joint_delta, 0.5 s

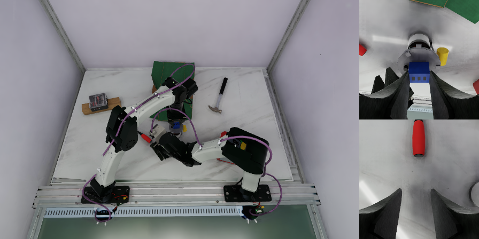R joints 66 103 46 22 13 9, 210 82 43, 53 63 -57, 76 -65 -1, 46. L joints -45 127 118 -75 -9 -53, 307 2 112, 18 5 -98, 15 -99 -3, 30. Camera -184 -6 960, 51 -1 -86, -1 -100 0

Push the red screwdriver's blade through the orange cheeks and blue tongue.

R470579614500485469501 L500519494506503495470
